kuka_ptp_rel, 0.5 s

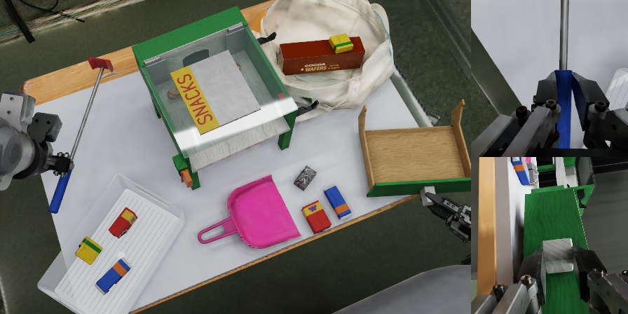R joints -92 19 -17 71 -44 9 86, 246 -412 50, 84 55 0, 1 -1 100, 26. L joints -61 -65 132 -92 -125 20 4, 549 217 100, 25 -17 -95, -53 -85 1, 16. Camera 107 48 979, 36 -14 -92, -37 -93 0

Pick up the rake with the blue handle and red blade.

R: PTP_REL {A1 -2.15, A2 3.31, A3 5.83, A4 -2.34, A5 -3.92, A6 2.31, A7 -1.39}
R: GRIP(0.0)
L: PTP_REL {A1 0.04, A2 -0.05, A3 0.15, A4 -0.10, A5 -0.03, A6 -0.03, A7 0.05}
L: GRIP(0.0)
